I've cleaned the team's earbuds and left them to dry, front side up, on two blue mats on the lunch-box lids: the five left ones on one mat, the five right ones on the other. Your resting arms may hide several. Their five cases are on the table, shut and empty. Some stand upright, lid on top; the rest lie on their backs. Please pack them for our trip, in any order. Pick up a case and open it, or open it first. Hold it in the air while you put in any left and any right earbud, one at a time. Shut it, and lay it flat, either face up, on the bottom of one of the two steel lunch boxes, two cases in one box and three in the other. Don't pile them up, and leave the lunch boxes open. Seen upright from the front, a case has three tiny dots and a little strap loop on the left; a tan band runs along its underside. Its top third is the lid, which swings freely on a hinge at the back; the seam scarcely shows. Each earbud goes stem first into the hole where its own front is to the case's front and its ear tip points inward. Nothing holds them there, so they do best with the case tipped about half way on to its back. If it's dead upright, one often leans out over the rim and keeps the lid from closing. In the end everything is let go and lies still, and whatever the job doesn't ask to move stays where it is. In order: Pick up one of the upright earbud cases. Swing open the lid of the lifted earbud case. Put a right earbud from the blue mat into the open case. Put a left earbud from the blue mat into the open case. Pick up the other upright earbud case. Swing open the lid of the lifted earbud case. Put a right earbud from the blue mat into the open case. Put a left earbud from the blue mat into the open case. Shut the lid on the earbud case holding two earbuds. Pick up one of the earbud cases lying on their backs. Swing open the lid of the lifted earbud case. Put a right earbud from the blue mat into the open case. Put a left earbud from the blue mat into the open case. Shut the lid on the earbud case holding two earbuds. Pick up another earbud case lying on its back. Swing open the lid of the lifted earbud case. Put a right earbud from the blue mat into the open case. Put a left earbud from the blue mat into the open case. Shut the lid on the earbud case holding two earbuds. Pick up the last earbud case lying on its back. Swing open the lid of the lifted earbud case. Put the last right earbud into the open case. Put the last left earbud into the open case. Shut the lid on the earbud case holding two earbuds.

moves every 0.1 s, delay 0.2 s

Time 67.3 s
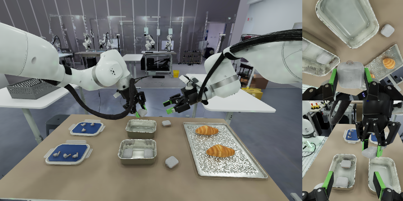C527 R514580391408538487489505599076e589510289 L487596403540591503561471574048e401514300

R475496500499500510500 L477488488507514490490
R458495497499500517500 L467482486509516486490
R475497499500500510500 L476487488509513490490
R459495497499500517500 L467481484510516485490
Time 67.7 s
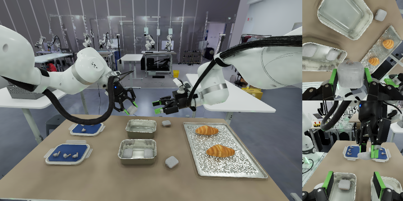C527 R500578390403519487487504599076e585511293 L476588398555583502569453555048e397510289

R475497499499500510500 L478487488508513490490
R458494497499500517500 L465479485511514486490
R447492497499500521500 L458473480517518484490
R431490494498500528500 L457466475513513485490
